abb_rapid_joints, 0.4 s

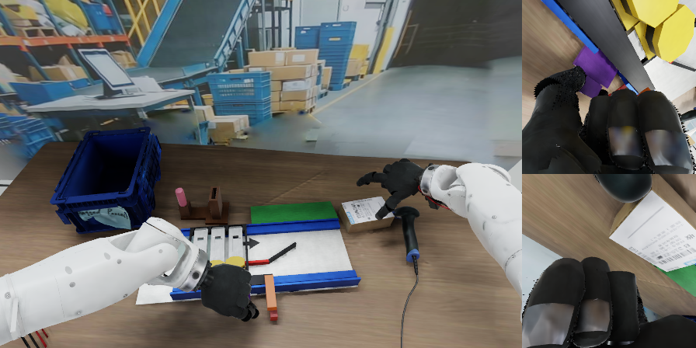R joints -50 -54 61 -43 -75 -42 -3, 572 -350 77, -9 32 -94, -98 -18 4, 91, tips -61 -87 189, -53 -207 189, -19 -128 102, 4 -122 105, 16 -120 95. L joints 50 -49 -15 -89 101 -44 24, 324 37 35, -2 0 -100, 1 -100 0, 26, tips -17 115 193, -20 158 197, -21 118 118, -1 113 120, 10 115 110. Camera 85 -14 684, 70 -1 -71, -2 -100 -1
T_ROB_R: MoveAbsJ [-49.8,-54.1,61.3,-43.4,-75.4,-41.6,-2.6], vmax, fine, tool0;
T_ROB_R: g_MoveTo 90.8;
T_ROB_R: Set_thumb [-61.5,-86.5,189.3];
T_ROB_R: Set_index [-53.5,-207.2,189.4];
T_ROB_R: Set_middle [-18.9,-127.7,102.2];
T_ROB_R: Set_ring [4.0,-121.9,105.0];
T_ROB_R: Set_little [16.2,-120.2,94.8];
T_ROB_L: MoveAbsJ [49.5,-48.5,-14.6,-88.5,100.8,-44.3,24.4], vmax, fine, tool0;
T_ROB_L: g_MoveTo 26.0;
T_ROB_L: Set_thumb [-17.0,115.3,193.3];
T_ROB_L: Set_index [-20.1,157.8,196.8];
T_ROB_L: Set_middle [-20.6,118.2,118.5];
T_ROB_L: Set_ring [-1.3,113.5,120.1];
T_ROB_L: Set_little [9.9,114.8,110.2];

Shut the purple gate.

T_ROB_R: g_MoveTo 92.2;
T_ROB_R: Set_thumb [-60.7,-87.0,189.6];
T_ROB_R: Set_index [-52.7,-206.7,189.7];
T_ROB_R: Set_ring [4.0,-121.8,105.0];
T_ROB_L: MoveAbsJ [46.1,-48.1,-11.4,-88.5,97.7,-42.7,23.3], vmax, fine, tool0;
T_ROB_L: g_MoveTo 40.0;
T_ROB_L: Set_thumb [-22.5,110.5,194.8];
T_ROB_L: Set_index [-22.9,161.9,198.4];
T_ROB_L: Set_middle [-20.7,118.3,118.4];
T_ROB_L: Set_ring [-1.4,113.5,119.9];
